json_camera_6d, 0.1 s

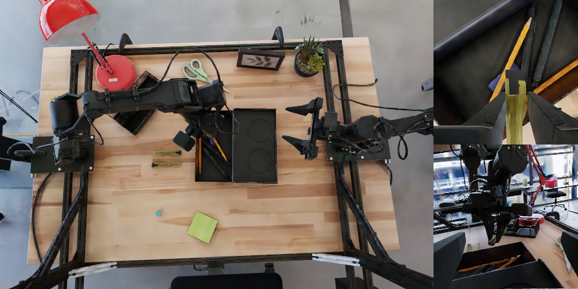R 200 -59 790, -98 -21 -1, 20 -94 28, 80. L -33 -40 887, 28 39 87, -58 79 -17, 16. Camera 970, 0 -17 -98
{"right": {"position": [0.200, -0.059, 0.790], "rotation": [0.067, -0.274, -0.959, 0.197, -0.939, 0.282], "gripper": 0.080}, "left": {"position": [-0.033, -0.040, 0.887], "rotation": [0.760, 0.464, -0.455, -0.585, 0.794, -0.166], "gripper": 0.016}}

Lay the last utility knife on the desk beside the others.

{"right": {"position": [0.200, -0.059, 0.790], "rotation": [0.065, -0.274, -0.960, 0.197, -0.939, 0.281], "gripper": 0.080}, "left": {"position": [-0.091, -0.031, 0.898], "rotation": [0.872, 0.253, -0.419, -0.356, 0.916, -0.187], "gripper": 0.000}}
